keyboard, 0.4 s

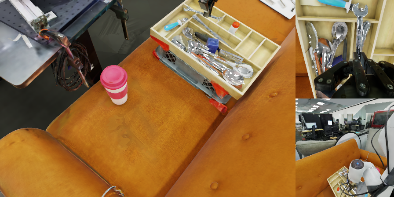R 227 500 628, 7 100 -4, 65 -2 76, 11. Camera 730, -1 89 46, 100 1 0

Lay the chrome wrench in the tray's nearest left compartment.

> d20 f3 w45 k1 e1 l1 x11
